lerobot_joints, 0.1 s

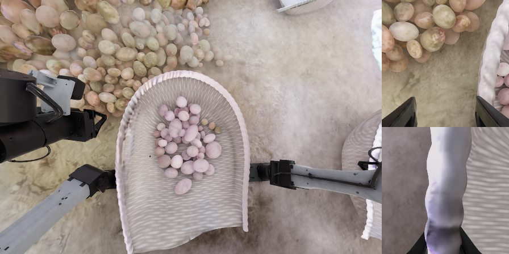R joints -102 96 69 -60 -28 -86, 14 -626 109, 45 -15 -88, -27 -96 2, 20. L joints -24 48 60 -72 -8 -12, 183 255 227, 51 -8 -85, -17 -99 -1, 50. Camera 53 1 573, 25 -4 -97, -4 -100 3
{"right_j1.pos": -102.2, "right_j2.pos": 95.7, "right_j3.pos": 69.5, "right_j4.pos": -60.5, "right_j5.pos": -28.2, "right_j6.pos": -85.9, "right_grip.pos": 21, "left_j1.pos": -23.7, "left_j2.pos": 47.6, "left_j3.pos": 59.7, "left_j4.pos": -71.7, "left_j5.pos": -7.6, "left_j6.pos": -11.8, "left_grip.pos": 51}

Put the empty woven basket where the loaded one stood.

{"right_j1.pos": -100.2, "right_j2.pos": 94.3, "right_j3.pos": 71.1, "right_j4.pos": -63.6, "right_j5.pos": -28.2, "right_j6.pos": -82.2, "right_grip.pos": 0, "left_j1.pos": -23.7, "left_j2.pos": 47.6, "left_j3.pos": 59.7, "left_j4.pos": -71.7, "left_j5.pos": -7.6, "left_j6.pos": -11.8, "left_grip.pos": 51}
